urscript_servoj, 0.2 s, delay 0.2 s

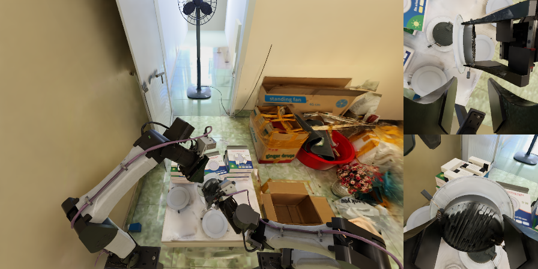R joints 68 76 25 52 34 -4, 231 -4 204, 83 55 2, 55 -83 6, 76. L joints -37 92 105 -72 27 10, 228 46 295, 10 -65 -76, -84 -46 29, 43. Camera -77 23 837, 69 3 -72, 4 -100 0
servoj([1.1790, 1.3202, 0.4366, 0.9129, 0.5948, -0.0743]) # right
rq_move(31) # right
servoj([-0.6534, 1.6001, 1.8337, -1.2511, 0.4718, 0.1775]) # left
rq_move(130) # left

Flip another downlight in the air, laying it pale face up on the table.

servoj([1.1867, 1.2980, 0.4140, 0.9727, 0.6018, -0.0961]) # right
rq_move(77) # right
servoj([-0.6534, 1.6038, 1.8337, -1.2588, 0.4754, 0.1775]) # left
rq_move(133) # left
